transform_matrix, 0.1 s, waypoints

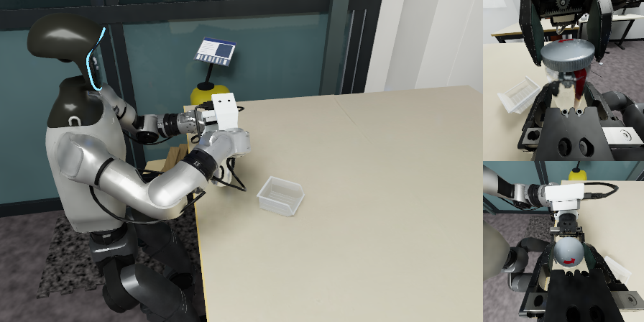R 290 1 177, -8 86 -51, 100 7 -4, 49. L 290 -9 112, 4 -98 -20, -100 -4 1, 52. Camera 184 -802 689, 16 80 -57, 98 -19 0
right matrix: -0.003 0.997 -0.076 0.290 0.511 0.067 0.857 0.001 0.860 -0.036 -0.509 0.177; gripper: 0.049
left matrix: 0.019 -0.999 0.038 0.290 -0.197 -0.041 -0.980 -0.009 0.980 0.011 -0.197 0.112; gripper: 0.052

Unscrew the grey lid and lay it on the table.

right matrix: -0.058 0.988 -0.144 0.291 0.505 0.154 0.849 0.002 0.861 -0.024 -0.508 0.180; gripper: 0.008
left matrix: -0.003 -0.996 -0.088 0.291 -0.179 0.087 -0.980 -0.007 0.984 0.013 -0.179 0.114; gripper: 0.012
